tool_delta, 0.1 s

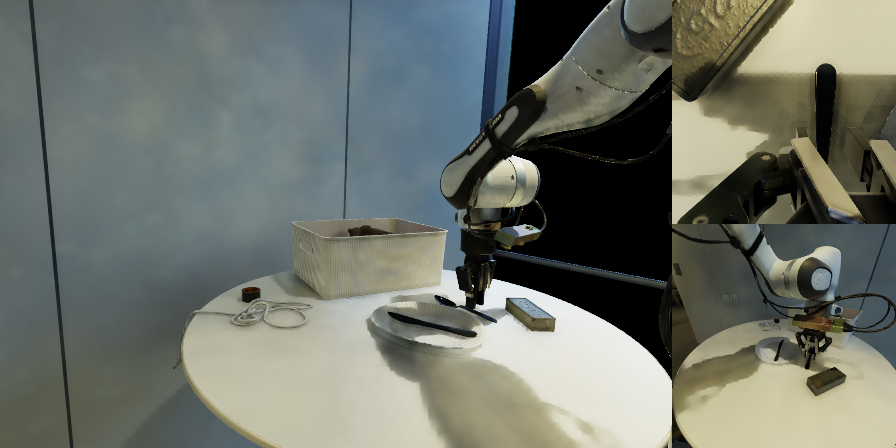R 322 289 805, 2 100 -1, -75 1 -67, 32. Camera 322, 0 15 99, 100 -2 0

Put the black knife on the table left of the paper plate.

R504542457499497489500
